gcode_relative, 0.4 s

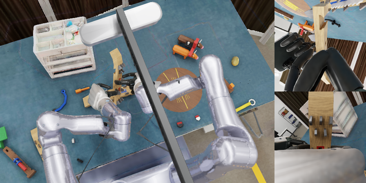R 436 -33 165, 63 74 -22, 48 -60 -64, 44, tips -16 93 120, -32 125 143, -31 74 86, -43 74 67, -58 71 57. L 408 5 163, 42 -80 -43, 74 58 -34, 27, tips 20 96 117, 44 115 141, 34 77 77, 47 83 63, 62 81 51. Camera -24 59 1262, 33 -12 -94, -35 -94 0

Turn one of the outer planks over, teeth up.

T1 G91 G1 X0.0 Y0.0 Z0.0 A0.0 B0.0 C0.0 S0.0
T2 G91 G1 X-6.2 Y10.1 Z6.0 A0.0 B0.0 C0.0 S32.8
